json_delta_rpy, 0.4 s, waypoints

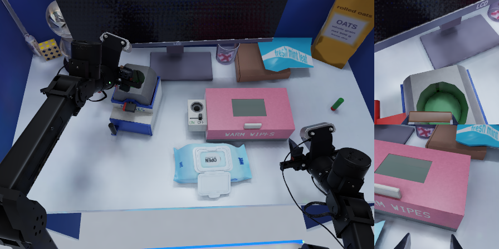R 307 -310 157, 87 15 -47, 17 -99 -1, 35. L 512 150 214, 69 -33 -64, -44 -90 -1, 33. Camera 7 20 851, 46 -5 -89, -6 -100 2

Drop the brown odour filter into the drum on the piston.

{"right": {"position": {"x": 0.1, "y": 0.0, "z": 0.0}}, "left": {"position": {"x": 10.0, "y": -16.3, "z": -17.8}, "rotation": {"roll": -0.2, "pitch": -0.5, "yaw": 1.4}, "grip": 0.24}}
